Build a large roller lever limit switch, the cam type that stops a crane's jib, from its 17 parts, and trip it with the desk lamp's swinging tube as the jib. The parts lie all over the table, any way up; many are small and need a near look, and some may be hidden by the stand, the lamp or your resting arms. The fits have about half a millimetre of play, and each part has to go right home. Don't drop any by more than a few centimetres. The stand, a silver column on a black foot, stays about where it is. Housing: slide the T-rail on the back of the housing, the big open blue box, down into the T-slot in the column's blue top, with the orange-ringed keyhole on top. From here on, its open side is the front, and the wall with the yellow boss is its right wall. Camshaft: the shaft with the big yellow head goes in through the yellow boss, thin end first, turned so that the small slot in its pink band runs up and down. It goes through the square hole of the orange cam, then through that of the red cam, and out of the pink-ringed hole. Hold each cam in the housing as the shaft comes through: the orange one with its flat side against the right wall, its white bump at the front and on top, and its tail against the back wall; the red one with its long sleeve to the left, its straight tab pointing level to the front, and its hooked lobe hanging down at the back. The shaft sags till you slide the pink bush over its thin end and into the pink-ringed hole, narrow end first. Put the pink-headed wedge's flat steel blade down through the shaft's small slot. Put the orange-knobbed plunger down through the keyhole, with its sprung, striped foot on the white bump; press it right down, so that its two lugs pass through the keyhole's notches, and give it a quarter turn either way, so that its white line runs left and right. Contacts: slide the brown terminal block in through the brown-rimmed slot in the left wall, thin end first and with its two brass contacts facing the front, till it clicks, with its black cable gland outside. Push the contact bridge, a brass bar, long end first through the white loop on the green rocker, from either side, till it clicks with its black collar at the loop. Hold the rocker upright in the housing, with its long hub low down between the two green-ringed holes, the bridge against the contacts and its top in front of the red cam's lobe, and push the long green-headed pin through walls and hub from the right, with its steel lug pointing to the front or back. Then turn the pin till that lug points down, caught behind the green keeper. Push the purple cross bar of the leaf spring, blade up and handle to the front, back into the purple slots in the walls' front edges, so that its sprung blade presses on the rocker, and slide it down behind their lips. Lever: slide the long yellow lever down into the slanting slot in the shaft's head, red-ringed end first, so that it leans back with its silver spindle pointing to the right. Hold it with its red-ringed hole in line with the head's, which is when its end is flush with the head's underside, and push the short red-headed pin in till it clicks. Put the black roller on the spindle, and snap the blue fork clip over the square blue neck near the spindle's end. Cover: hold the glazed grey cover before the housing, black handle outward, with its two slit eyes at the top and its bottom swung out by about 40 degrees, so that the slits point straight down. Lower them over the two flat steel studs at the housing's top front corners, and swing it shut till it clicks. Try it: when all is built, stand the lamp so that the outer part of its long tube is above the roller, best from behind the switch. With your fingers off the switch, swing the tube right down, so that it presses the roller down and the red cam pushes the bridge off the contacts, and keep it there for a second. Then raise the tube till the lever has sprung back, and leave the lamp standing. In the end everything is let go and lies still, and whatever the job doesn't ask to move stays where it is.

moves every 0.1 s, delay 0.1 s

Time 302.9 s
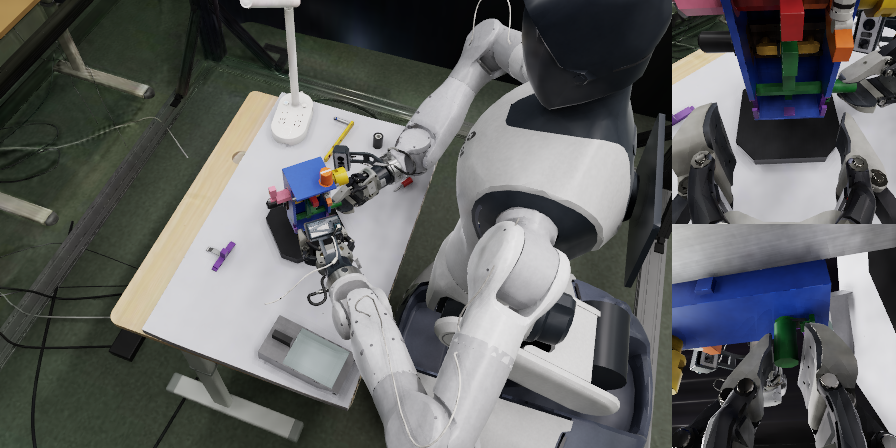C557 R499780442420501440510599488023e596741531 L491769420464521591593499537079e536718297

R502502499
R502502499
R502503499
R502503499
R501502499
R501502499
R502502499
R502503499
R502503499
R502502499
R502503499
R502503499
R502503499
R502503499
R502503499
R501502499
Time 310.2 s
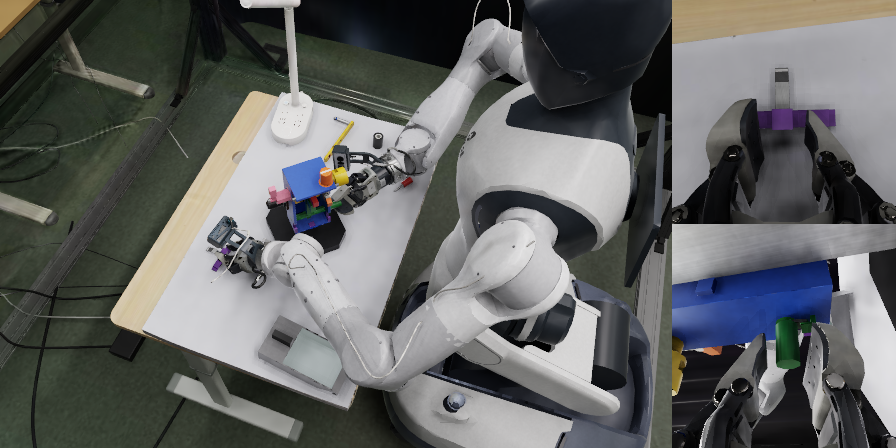C557 R499780442420501440510599488027e596741531 L433806425424553539546500589025e521746337

L499499500500500500481
L499499500500500500487
L500499500500500500487
L500500500500500500487
L500496500
L500492500
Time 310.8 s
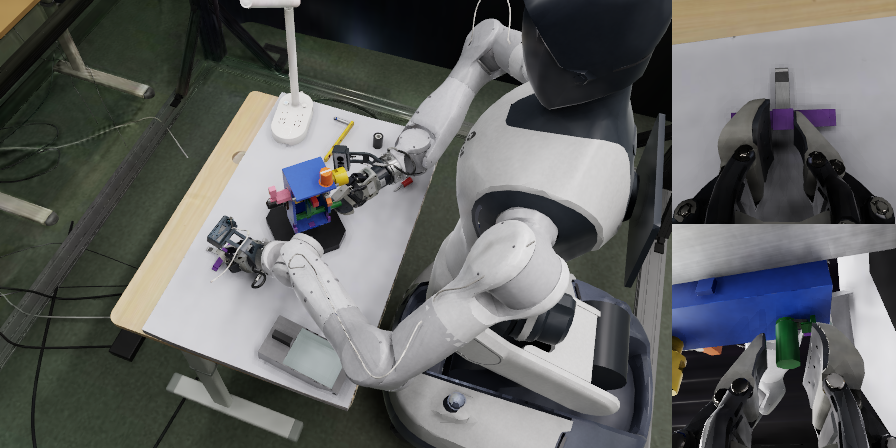C557 R499780442420501440510599488027e596741531 L433806425425553539546500589014e521746337

L499481499
L498474498
L497480499
L498490500
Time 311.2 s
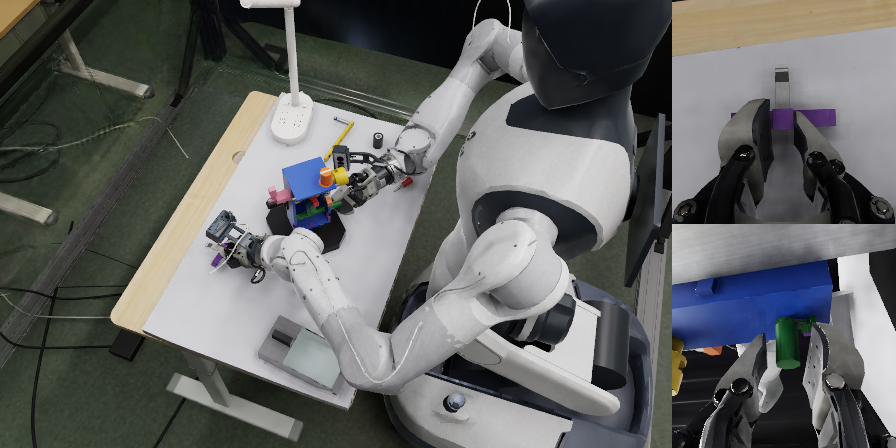C557 R499780442420501440510599488027e596741531 L433800425425553539546500589014e520744335

L499498499
hold
L499499498
L499499498
L499499498
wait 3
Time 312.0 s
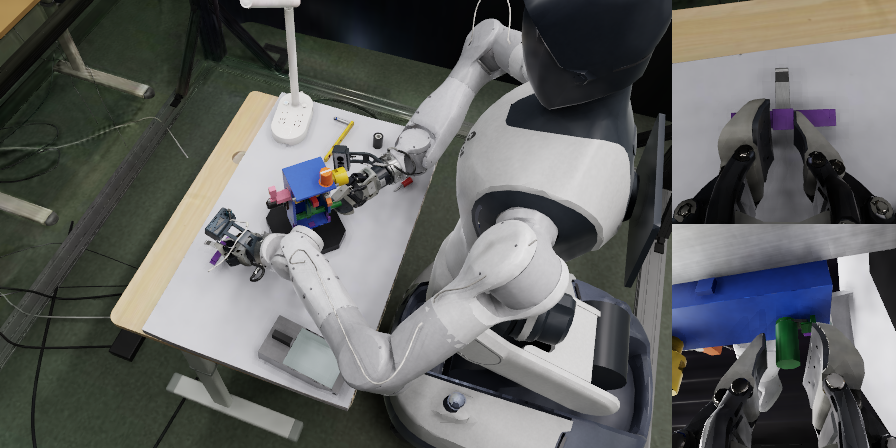C557 R499780442420501440510599488027e596741531 L433798425425553539546500589014e520744334

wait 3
L513501493500502500490
L527501487500505500490
L534503483500506500490
L536503485500506500490
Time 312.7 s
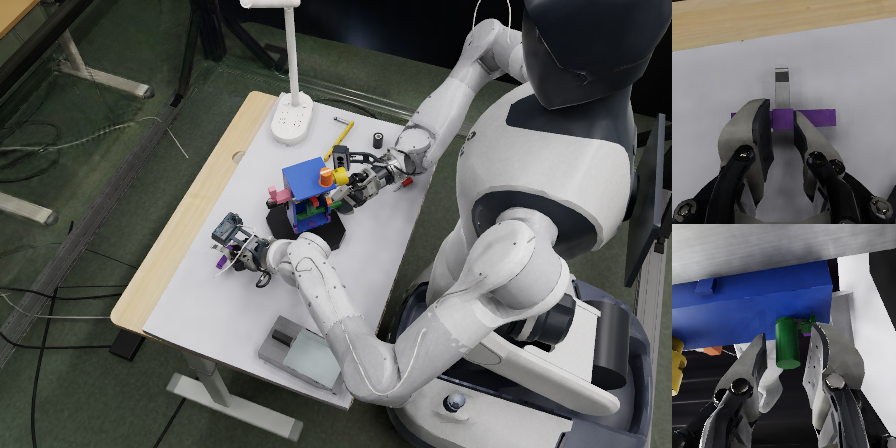C557 R499780442420501440510599488027e596741531 L439798421426552542549500587014e522743328

L536503485500506500490
L536503484500507500490
L536503484500507500490
L536503484500506499490e519492474
